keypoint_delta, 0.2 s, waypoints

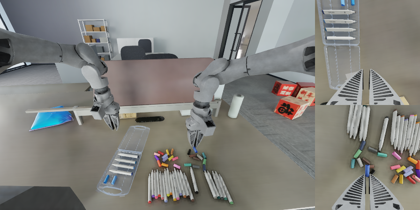R 179 506 463, -1 100 0, -98 -1 -19, 10. L -247 463 555, 2 99 12, -99 0 16, 17. Base. Camera 568, -1 50 87, 100 1 0

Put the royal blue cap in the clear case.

R448490480500500500508500500 L500500500504501500495501501 B500500500
